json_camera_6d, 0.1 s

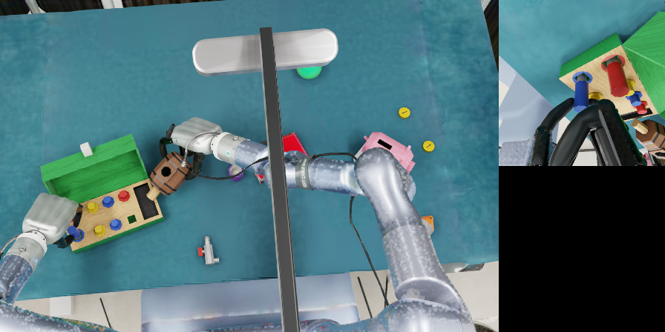R -154 2 1343, -48 71 52, -72 -66 24, 62, tips -13 86 129, -24 137 147, -25 78 85, -39 80 71, -56 81 63. L -368 137 1300, 46 44 77, 25 -90 36, 17, tips 29 95 117, 53 114 139, 40 78 77, 54 79 64, 69 81 54. Camera 1331, 0 -35 -94
{"right": {"position": [-0.154, 0.002, 1.343], "rotation": [-0.510, 0.257, -0.821, -0.716, -0.656, 0.239], "gripper": 0.062, "thumb": [-0.013, 0.086, 0.129], "index": [-0.024, 0.137, 0.147], "middle": [-0.025, 0.078, 0.085], "ring": [-0.039, 0.080, 0.071], "little": [-0.056, 0.081, 0.063]}, "left": {"position": [-0.368, 0.137, 1.300], "rotation": [-0.854, -0.027, 0.520, 0.248, -0.900, 0.359], "gripper": 0.017, "thumb": [0.029, 0.095, 0.117], "index": [0.053, 0.114, 0.139], "middle": [0.040, 0.078, 0.077], "ring": [0.054, 0.079, 0.064], "little": [0.069, 0.081, 0.054]}}

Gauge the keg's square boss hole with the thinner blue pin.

{"right": {"position": [-0.154, 0.002, 1.343], "rotation": [-0.510, 0.258, -0.821, -0.716, -0.656, 0.239], "gripper": 0.016, "thumb": [-0.013, 0.086, 0.130], "index": [-0.024, 0.136, 0.147], "middle": [-0.024, 0.078, 0.085], "ring": [-0.039, 0.080, 0.071], "little": [-0.056, 0.081, 0.063]}, "left": {"position": [-0.368, 0.138, 1.305], "rotation": [-0.852, -0.022, 0.524, 0.243, -0.901, 0.358], "gripper": 0.000, "thumb": [0.029, 0.095, 0.117], "index": [0.053, 0.113, 0.138], "middle": [0.040, 0.078, 0.077], "ring": [0.054, 0.079, 0.064], "little": [0.069, 0.081, 0.054]}}
